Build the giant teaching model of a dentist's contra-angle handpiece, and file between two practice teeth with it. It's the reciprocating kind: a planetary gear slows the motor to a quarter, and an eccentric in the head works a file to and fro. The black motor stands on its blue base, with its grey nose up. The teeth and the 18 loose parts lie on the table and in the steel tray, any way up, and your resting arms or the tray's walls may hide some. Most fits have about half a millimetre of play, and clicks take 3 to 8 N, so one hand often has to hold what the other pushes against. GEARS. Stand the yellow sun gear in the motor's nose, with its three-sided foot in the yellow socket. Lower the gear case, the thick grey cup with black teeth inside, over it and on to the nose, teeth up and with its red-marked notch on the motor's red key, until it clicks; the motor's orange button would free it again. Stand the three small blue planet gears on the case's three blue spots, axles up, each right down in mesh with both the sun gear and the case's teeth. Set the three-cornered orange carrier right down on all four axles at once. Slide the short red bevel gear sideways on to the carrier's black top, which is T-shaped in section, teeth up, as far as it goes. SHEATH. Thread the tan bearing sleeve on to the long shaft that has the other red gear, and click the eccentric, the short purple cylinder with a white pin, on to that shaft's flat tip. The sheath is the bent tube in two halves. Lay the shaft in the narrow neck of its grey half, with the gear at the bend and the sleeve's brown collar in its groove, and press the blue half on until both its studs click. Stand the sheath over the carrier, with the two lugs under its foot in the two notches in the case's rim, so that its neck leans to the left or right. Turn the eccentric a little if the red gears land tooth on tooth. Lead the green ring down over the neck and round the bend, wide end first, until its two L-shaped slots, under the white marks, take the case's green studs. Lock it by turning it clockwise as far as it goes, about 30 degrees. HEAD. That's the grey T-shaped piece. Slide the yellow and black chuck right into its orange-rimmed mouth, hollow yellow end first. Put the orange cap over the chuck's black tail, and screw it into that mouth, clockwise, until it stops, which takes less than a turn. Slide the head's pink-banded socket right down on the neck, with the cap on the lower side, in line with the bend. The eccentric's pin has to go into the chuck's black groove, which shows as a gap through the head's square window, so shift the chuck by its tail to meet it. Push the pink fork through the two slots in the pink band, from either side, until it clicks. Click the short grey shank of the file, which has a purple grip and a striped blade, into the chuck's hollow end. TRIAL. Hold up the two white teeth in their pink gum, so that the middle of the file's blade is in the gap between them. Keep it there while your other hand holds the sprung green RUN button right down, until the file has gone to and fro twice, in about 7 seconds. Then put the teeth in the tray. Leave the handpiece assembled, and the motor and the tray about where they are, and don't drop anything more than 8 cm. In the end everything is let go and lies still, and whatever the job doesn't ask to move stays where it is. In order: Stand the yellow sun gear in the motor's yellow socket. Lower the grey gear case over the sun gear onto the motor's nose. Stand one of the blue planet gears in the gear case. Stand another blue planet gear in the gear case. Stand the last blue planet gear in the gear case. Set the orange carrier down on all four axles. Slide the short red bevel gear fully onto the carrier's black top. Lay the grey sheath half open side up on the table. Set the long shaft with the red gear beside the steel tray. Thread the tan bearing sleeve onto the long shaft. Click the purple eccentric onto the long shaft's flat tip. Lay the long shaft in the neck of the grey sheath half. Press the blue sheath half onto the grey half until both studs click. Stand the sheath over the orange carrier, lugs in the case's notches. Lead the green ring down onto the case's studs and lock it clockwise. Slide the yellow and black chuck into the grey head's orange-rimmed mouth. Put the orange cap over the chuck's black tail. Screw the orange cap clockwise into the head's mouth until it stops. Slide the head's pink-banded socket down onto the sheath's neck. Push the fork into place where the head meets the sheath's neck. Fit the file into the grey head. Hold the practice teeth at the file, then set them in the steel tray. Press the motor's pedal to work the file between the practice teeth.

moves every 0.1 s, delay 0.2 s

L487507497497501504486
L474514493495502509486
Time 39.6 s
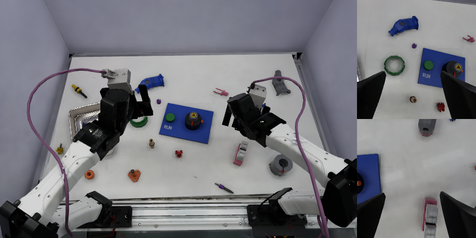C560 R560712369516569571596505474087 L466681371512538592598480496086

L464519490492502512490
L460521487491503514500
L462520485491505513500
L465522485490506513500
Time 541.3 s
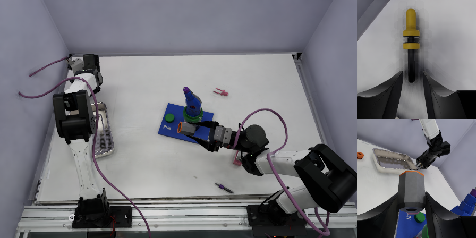C560 R507690349403483515521451584038 L395741416439572534565520574032

L501500498
L500500498
hold
hold
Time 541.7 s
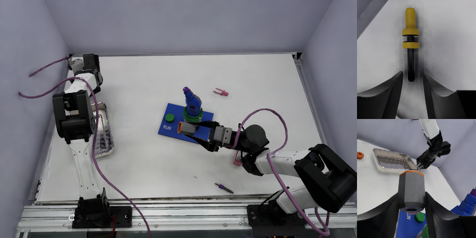C560 R507690349403483515521451585038 L395741415440572534565520573032

hold
hold
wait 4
L499499500500500501468
L500499500500500501468
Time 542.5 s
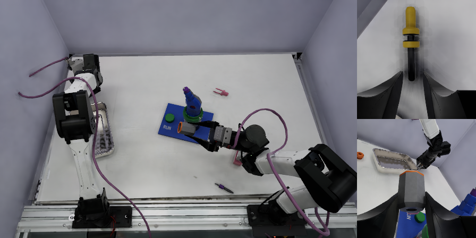C560 R507690348403483515521451585038 L395741415440573533565520573032

L499499502501500501480
L499498503501500501491
L498498503501500501491
L499498503501500501491
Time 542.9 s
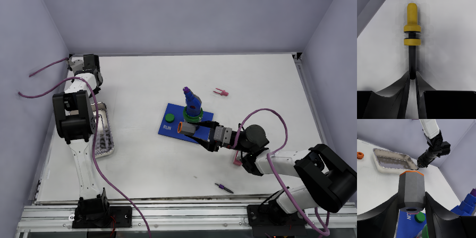C560 R507690349403483515521451585038 L396741414440573532565521573009

L499498503
L499498503
L498498503
L498498503
L498498503
L499498503
L499498503
L499498503
L498498503
L499499503
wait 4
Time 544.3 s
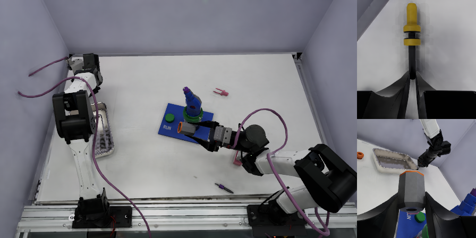C560 R507690349403483515521451585038 L395740415439573532565521573009

hold
hold
L500502500
L500502499
L500502499
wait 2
L500492499
L500482499
L504463497498506501491
L508447493497511502491
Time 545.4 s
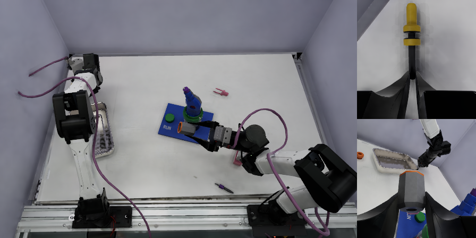C560 R507690349403483515521451585038 L395740415439572533565521573009

L515439485495518503491
L522430481495523504491
L530432478496527504491
L537446472493530504491
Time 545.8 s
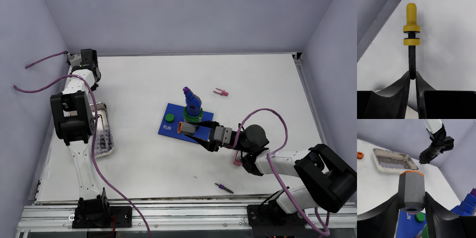C560 R507690349403483515521451585038 L395730414440572535570526567009

L540463469491531505491
L540472468491531505491
L539475469492531506491
L539472471495531506491
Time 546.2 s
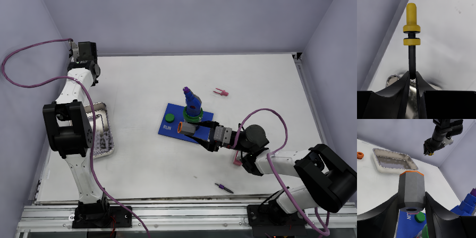C560 R507690349403483515521451585038 L402713408445569547582533547009

L538470474497531506491
L538471475499531506491
L538473475499531507491
L538477475499531507491
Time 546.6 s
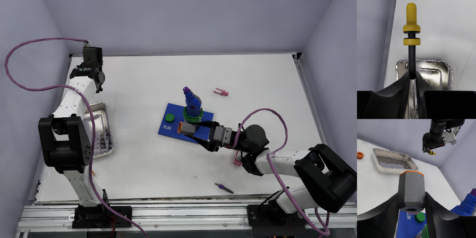C560 R507690349403483515521451585038 L412706399454570555588541522009

L539479475499531507491
L539481475500531507491
L538482474500531508491
L538483474501531508491
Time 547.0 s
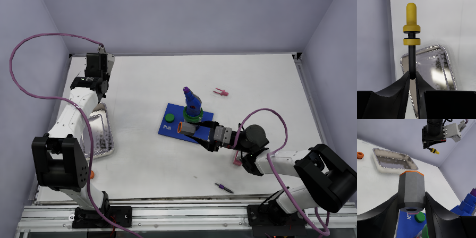C560 R507690349403483515521451585038 L421698392464567565587549497009

L537484475502530508491
L537486474502530508491
L537488475502530509491
L537489475502530509491
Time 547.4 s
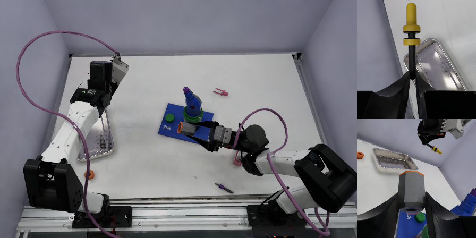C560 R507690349403483515521451585038 L430692385476564573578557475009

L536491475502530509491
L535492474503530509491
L535494473503530509491
L535495473503530509491
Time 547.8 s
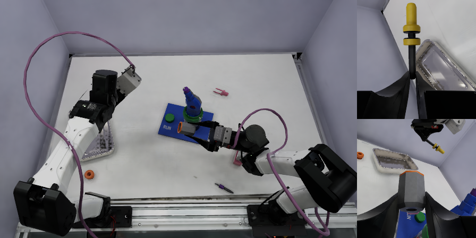C560 R507690349403483515521451585038 L438687378489560579563566459009

L535496473503530509491
L535498473503530510491
L535500473503530510491
L534501472504530510491
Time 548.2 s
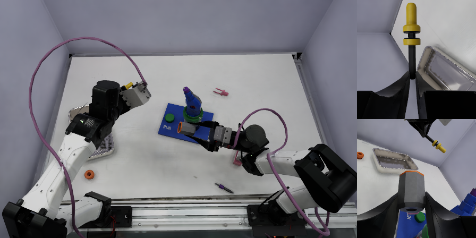C560 R507690349403483515521451585038 L446682371504555584544574450009

L533502472504530510491
L533503472505530511491
L534503473505530511491
L534505473506529511491
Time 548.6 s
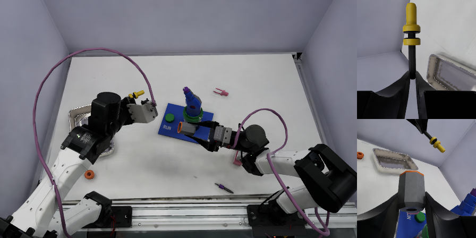C560 R507690349403483515521451585038 L454678365519550584523581446009

L532506473507529511491
L532506473508529511491
L531505475509528510491
L531504476510527509491
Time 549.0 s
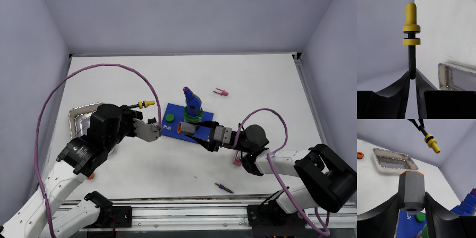C560 R507690349403483515521451585038 L462677358534546582501587450009

L529505479509525508491
L527504482510523507491
L523504486509520506491
L522505487509518505491
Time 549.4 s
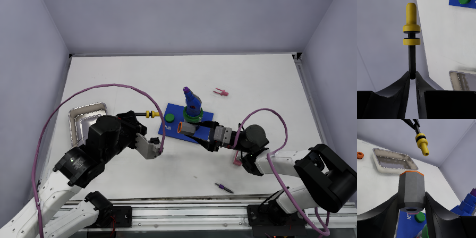C560 R507690349403483515521451585038 L468677352546544578481590460009

L519505489508516504491
L518505490507515502491
L518506492506512501491
L520508493504511500491
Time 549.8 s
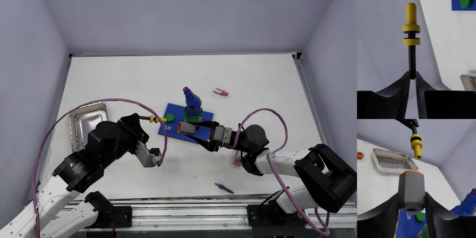C560 R507690349403483515521451585038 L471677350552541575471591471009

L522508493503509499491
L521507494502507499491
L519508495501505499491
L516508497500503499491
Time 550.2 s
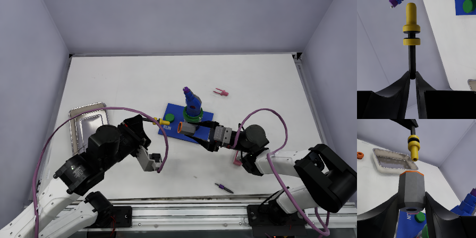C560 R507690349403483515521451585038 L474677349557538573467592478009

L514510498499502498491
L514509497499502498491
L511509497498502497491
L509508497498502497491
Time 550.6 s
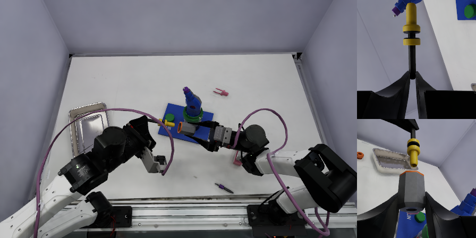C560 R507690349403483515521451585038 L477677348557538573466592480009

L506508497498502496491
L506508496498502496491
L506508496497502496491
L506507496497502496491
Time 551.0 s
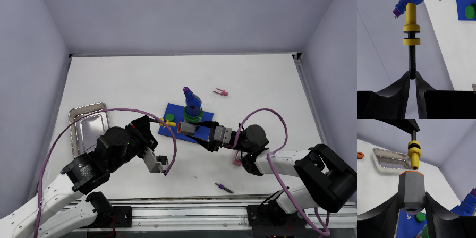C560 R507690349403483515521451585038 L478678349557537573465592480009

L506506496498502497491
L505503496499502497491
L504502497
L502500499
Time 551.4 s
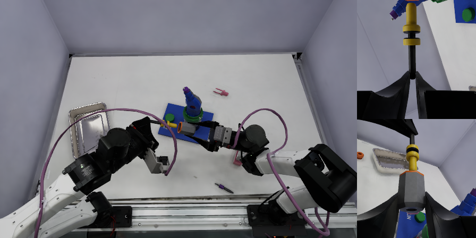C560 R507690349403483515521451585038 L479680348558538572466592479009

hold
hold
hold
hold
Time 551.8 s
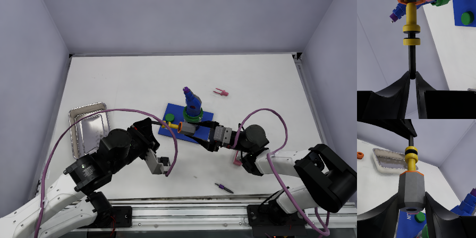C560 R507690349403483515521451585038 L480680348559537572468592479009

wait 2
L501501502501501501491
L503502503501502501491
L505503504502503501491
L508503504503503501491
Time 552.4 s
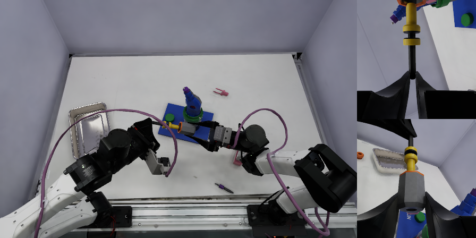C560 R507690349403483515521451585038 L481680348560537571468592479009

L509502503503502501491
L510501503503501501491
L511501502
L511502501
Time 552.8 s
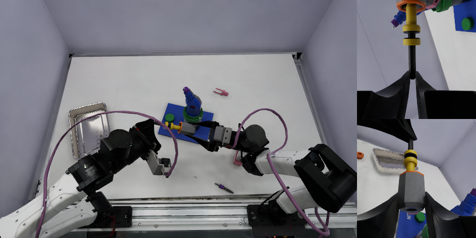C560 R507690349403483515521451585038 L482681348562536570469593480009

L510502502
L508501503
L506500503
L505500502
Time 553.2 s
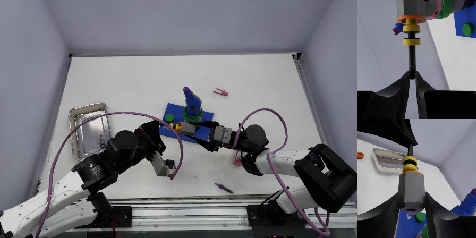C560 R507690349403483515521451585038 L486683348563536569467593482009

L505501502
L504501501
L504502502
L503502502
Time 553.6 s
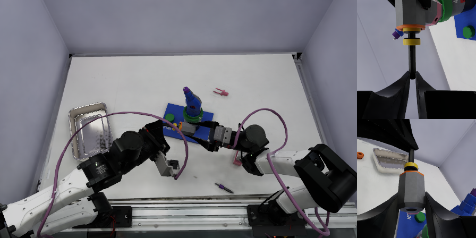C560 R507690349403483515521451585038 L489684348563536569466592482009

L502501502
hold
hold
hold
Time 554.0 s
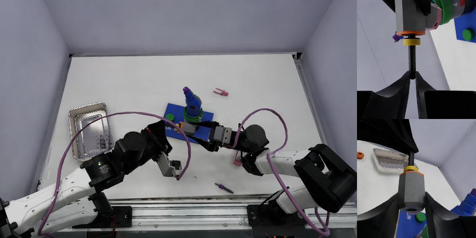C560 R507690349403483515521451585038 L490684348563536569466592482009

hold
hold
hold
hold
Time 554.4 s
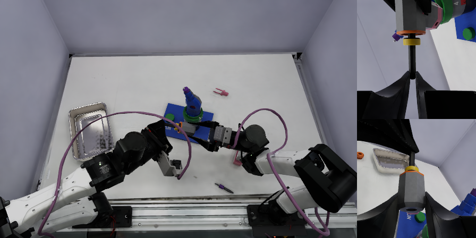C560 R507690349403483515521451585038 L490684349562536570467593482009

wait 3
L502500499
L503500499
L504501499
L504500500
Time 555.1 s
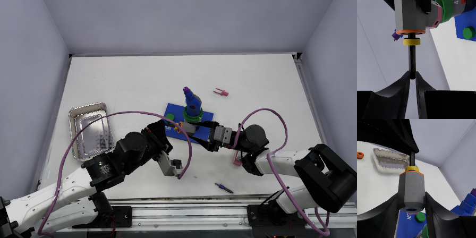C560 R507690349403483515521451585038 L490684349561536570466592482009

L503500500
L504501500
L502501500
hold
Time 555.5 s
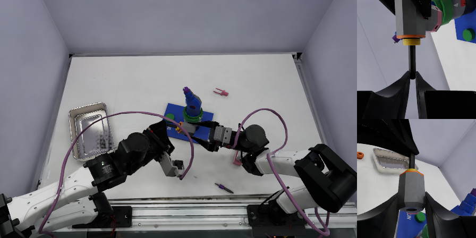C560 R507690349402484515521451585038 L492684348562536570466592482009

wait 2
L503501500
L506502500
L509503500
L509503500
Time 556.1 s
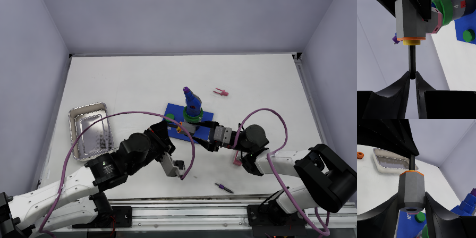C560 R507690349402484515521451585038 L492685348562536570466592482009

L509503499
L509503499
L509503500
L509503500
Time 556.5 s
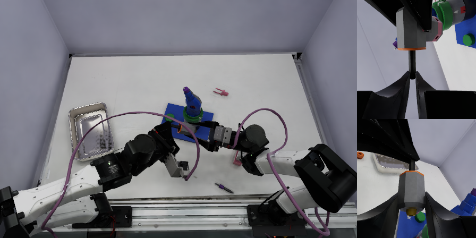C560 R507690349402484515521451585038 L496686348562536570466593482009

L506502500
L506502500
L506502500
L505502500
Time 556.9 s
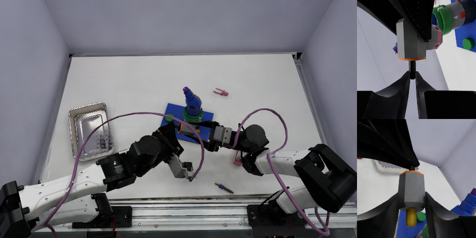C560 R507690349402484515521451585038 L498687348562536570467593482009

L503501500
R499500498 L503501499
R499500498 L503501499
R499500498 L503501499
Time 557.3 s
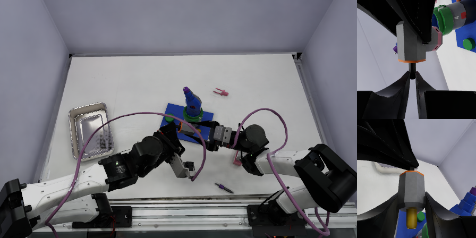C560 R508690349403484516522451585038 L499687348561535571467593482009

R499500498 L503501499
R499500498 L503501499
R499499498 L503501499
R500499498 L503500499
R500498498 L503499499
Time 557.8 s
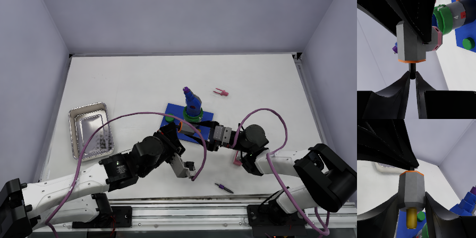C560 R507691349403484516522452585038 L499687349560535572467593482009

R500498498 L503499498
R500498499 L503499498
R500498499 L502499499
R500498499 L502499499
R500498499 L501499499
R500498499 L500500500500500500491
R500498499 L500500500500500500515
R500498499 L501500500500500500515
R500498499 L500500500500500500514
L496496502
R501502502 L494494504502497499500
